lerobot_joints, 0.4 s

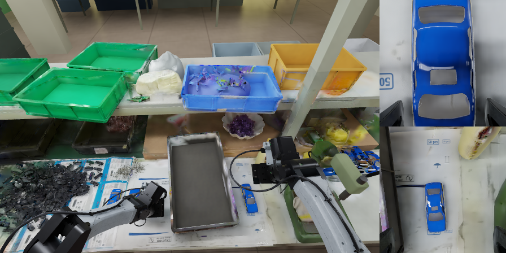R joints 4 73 74 -62 2 4, 306 -295 233, 49 0 -87, 0 -100 0, 85. L joints -36 93 44 -20 -14 -33, 285 157 23, 42 0 -91, -1 -100 -1, 71. Camera -80 -21 890, 70 0 -71, -3 -100 -3
{"right_j1.pos": 4.4, "right_j2.pos": 73.3, "right_j3.pos": 74.0, "right_j4.pos": -61.6, "right_j5.pos": 2.3, "right_j6.pos": 3.9, "right_grip.pos": 87, "left_j1.pos": -35.8, "left_j2.pos": 92.9, "left_j3.pos": 43.6, "left_j4.pos": -20.3, "left_j5.pos": -14.3, "left_j6.pos": -32.9, "left_grip.pos": 72}

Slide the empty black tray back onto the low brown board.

{"right_j1.pos": 4.4, "right_j2.pos": 73.4, "right_j3.pos": 74.0, "right_j4.pos": -61.6, "right_j5.pos": 2.3, "right_j6.pos": 3.9, "right_grip.pos": 87, "left_j1.pos": -35.7, "left_j2.pos": 89.6, "left_j3.pos": 47.0, "left_j4.pos": -27.4, "left_j5.pos": -14.1, "left_j6.pos": -32.8, "left_grip.pos": 73}
